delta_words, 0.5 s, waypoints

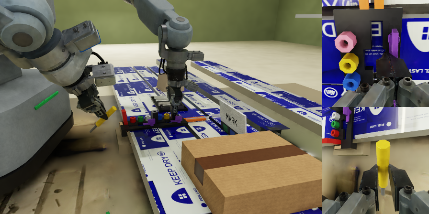R -140 231 577, 26 79 56, 31 48 -82, 13. L 45 343 826, -2 100 6, 26 6 -96, 0. Camera 448, 0 34 94, 100 0 0

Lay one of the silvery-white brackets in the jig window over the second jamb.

R left 4 up 17 away 17 tipaway 2 ccw 12 tipright 12 close 13 L left 2 up 35 away 13 tipnear 1 cw 1 open 13
